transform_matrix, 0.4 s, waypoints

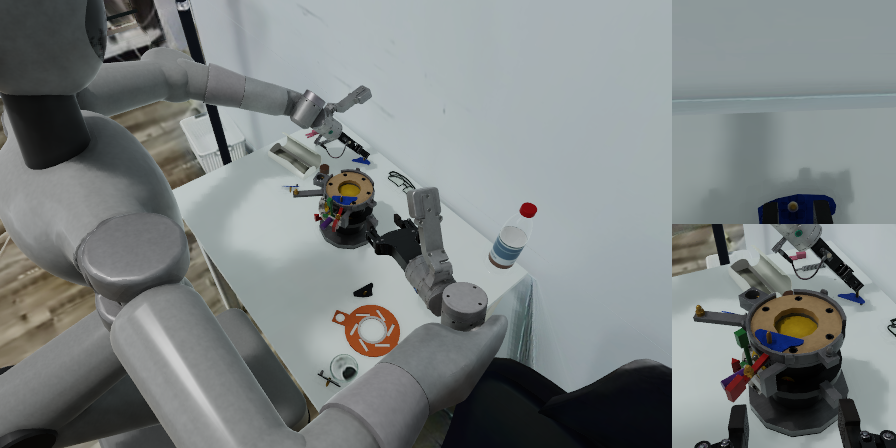R 400 -245 268, 31 90 -31, 95 -33 -1, 49. L 677 129 41, 62 -16 -77, -5 -98 17, 19. Camera 21 -565 878, 39 49 -78, 78 -63 0
right matrix: 0.110 0.946 0.307 0.400 0.288 -0.325 0.901 -0.245 0.951 -0.010 -0.308 0.268; gripper: 0.049
left matrix: 0.784 -0.046 0.618 0.677 0.072 -0.984 -0.165 0.129 0.616 0.174 -0.768 0.041; gripper: 0.019

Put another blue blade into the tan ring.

right matrix: 0.114 0.941 0.319 0.400 0.279 -0.338 0.899 -0.245 0.954 -0.013 -0.301 0.268; gripper: 0.050
left matrix: 0.791 -0.049 0.610 0.685 0.060 -0.986 -0.157 0.127 0.609 0.161 -0.776 0.029; gripper: 0.017
